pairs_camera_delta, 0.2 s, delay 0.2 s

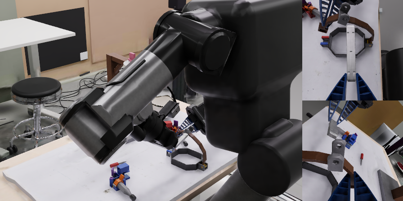R 98 114 1433, -79 49 -38, -59 -77 23, 5. L 62 151 1304, 44 43 79, 78 24 -57, 14. Camera 768, 0 -92 -40

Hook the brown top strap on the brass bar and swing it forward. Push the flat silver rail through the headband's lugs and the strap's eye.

R: position x=-4 y=+4 z=+5 rotation rx=-2.1 ry=+0.9 rz=-2.1 grip=-5 | L: position x=+0 y=+0 z=+0 rotation rx=-0.1 ry=+0.0 rz=+0.0 grip=-14
